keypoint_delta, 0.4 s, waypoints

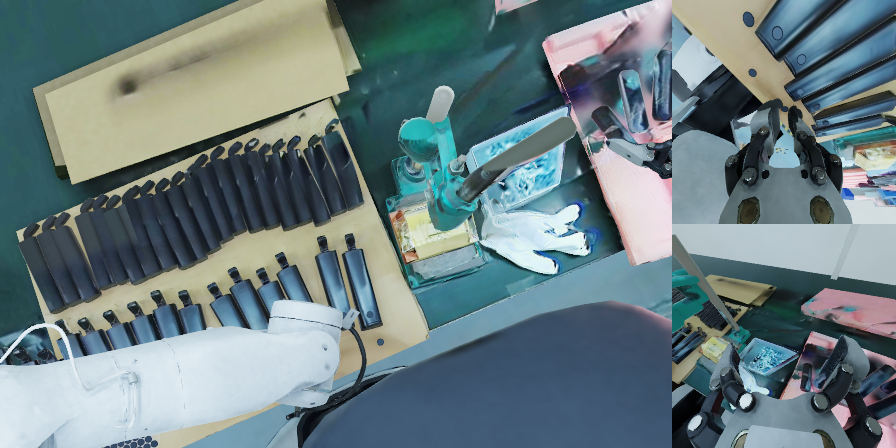R 369 826 337, -69 25 68, 71 1 71, 120. L -35 1014 35, 0 100 0, 14 0 99, 8. Camera 1056, 0 98 22, 100 0 0

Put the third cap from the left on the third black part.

L488496517495501495503501506
